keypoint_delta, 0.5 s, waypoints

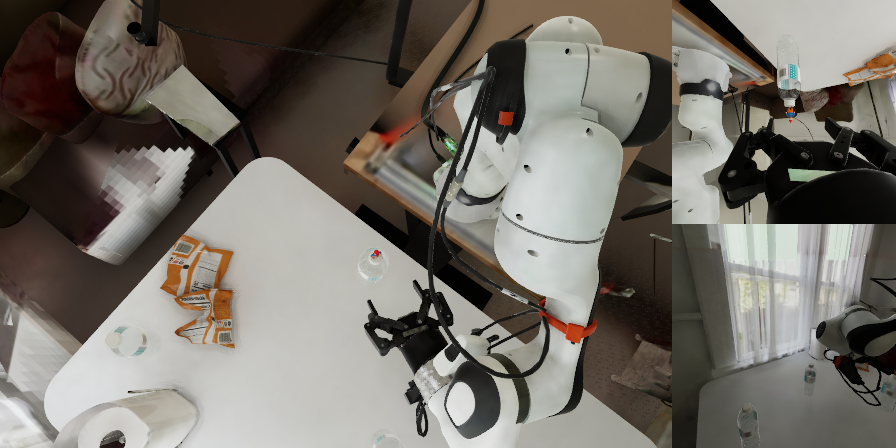R 100 899 124, -35 48 80, -92 -2 -39, 88. Camera 1145, 0 96 27, 100 0 0

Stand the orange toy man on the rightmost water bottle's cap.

R504497497503496499510500507
